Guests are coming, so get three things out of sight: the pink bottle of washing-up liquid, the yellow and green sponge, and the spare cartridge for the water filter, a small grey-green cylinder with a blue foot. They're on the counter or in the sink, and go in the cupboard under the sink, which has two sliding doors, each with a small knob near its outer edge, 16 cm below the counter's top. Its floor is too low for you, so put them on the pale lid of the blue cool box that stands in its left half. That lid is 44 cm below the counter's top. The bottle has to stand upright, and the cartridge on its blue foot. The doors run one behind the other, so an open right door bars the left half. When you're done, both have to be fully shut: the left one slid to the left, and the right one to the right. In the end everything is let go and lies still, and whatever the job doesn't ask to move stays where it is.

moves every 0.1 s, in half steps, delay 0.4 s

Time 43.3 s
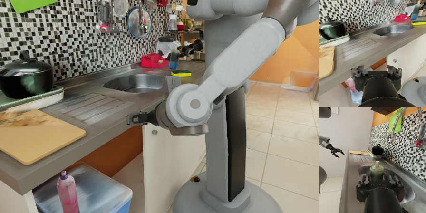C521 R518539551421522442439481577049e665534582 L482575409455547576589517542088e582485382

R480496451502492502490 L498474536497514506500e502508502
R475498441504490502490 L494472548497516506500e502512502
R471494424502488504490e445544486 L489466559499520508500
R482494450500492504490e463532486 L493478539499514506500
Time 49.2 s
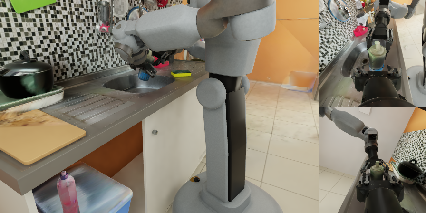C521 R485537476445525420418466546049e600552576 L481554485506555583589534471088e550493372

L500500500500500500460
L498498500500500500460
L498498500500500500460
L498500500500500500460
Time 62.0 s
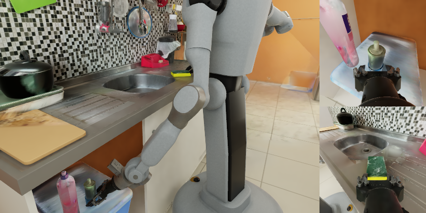C521 R540573584420558484480500598066e684499586 L421684428424564513518501598078e531558421

R498464502 L541468493
R498454502 L547458491
R498442502 L555446492
R500436502 L561440493
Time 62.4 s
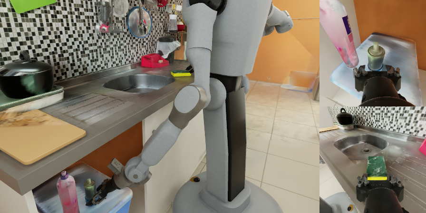C521 R540572584420558484480501598067e684496586 L423682428424564513518501598078e535557418

R500458502 L536460498e543468461
R500484502 L507482505e507484479
L493492509
hold
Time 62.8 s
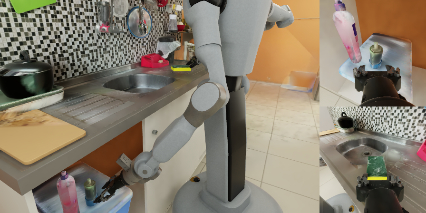C521 R540561584420558483481501598067e684489588 L434673425424564513518501598078e546553411

hold
hold
R488498484502496502490 L523480489498508500505
R476496467504492504490 L543460479496518502505
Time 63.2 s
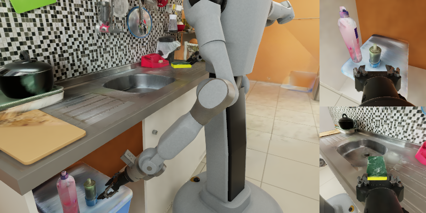C521 R540560584420558484480500598067e684486588 L435671425424564513518501598078e551549406

R481494470499494506490 L533472480496514502500
R483494472500494504490 L524466487498514504506
R481500470502494504490 L531452492498522504505e510446447
R474496461501492506490 L548450471494524501500e513432437
R475498459502492504490 L545448477494524501506
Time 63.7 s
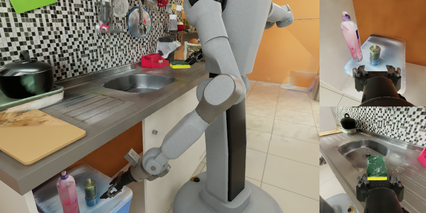C521 R537559580419556482477498597067e684492587 L441667422425564517525503597083e554543401

R473496459501492506490 L544444487496524504506
R473494455501490506490 L542442483496524504500
R483498470502494504490 L528462487496514502500
R481496470502494504490 L524462487496514504505
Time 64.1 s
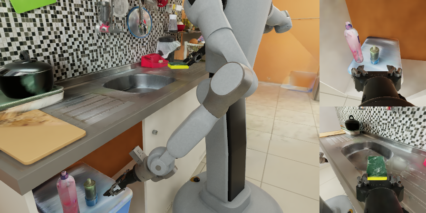C521 R533559574419555480473496596067e682500586 L449657419428563527540506592089e557533392

R476498463504492504490 L531450492498520504505e502442468
R471494452503490506490 L543442477496524502500e504428462
R480496465502492504490 L529462489496516502500
R482496466500492504490 L525460491496514502505
